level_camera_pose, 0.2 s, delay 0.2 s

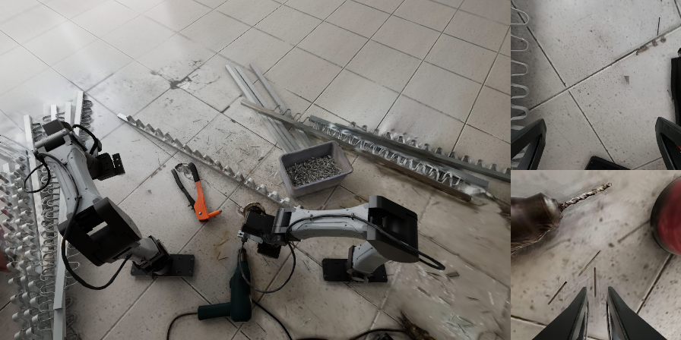R 33 878 222, -16 99 5, 28 0 96, 20. L -469 719 393, -10 97 22, 91 0 41, 97. Camera 911, 0 87 50, 100 0 0
R508720306484599505528500596020 L383680348490597522591500541097

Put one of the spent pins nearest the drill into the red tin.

R509723305485599504527500596021 L383680348490597522591500540098
